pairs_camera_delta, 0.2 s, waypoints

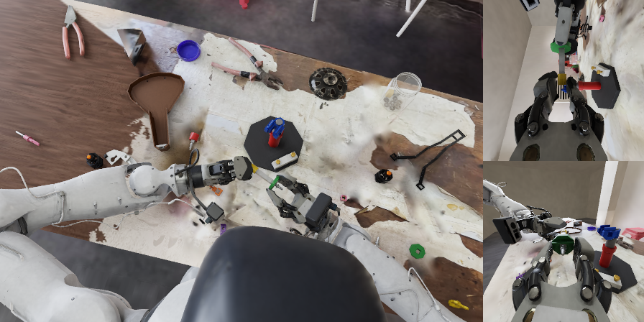R 82 57 726, -76 -65 -4, 61 -73 30, 40. L 16 22 738, 99 -14 5, 0 33 94, 16. Camera 868, 0 -32 -95

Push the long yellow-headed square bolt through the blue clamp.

R: position x=-5 y=-4 z=+2 grip=-40 | L: position x=+0 y=+0 z=+0 rotation rx=-0.4 ry=+0.0 rz=-0.5 grip=-16
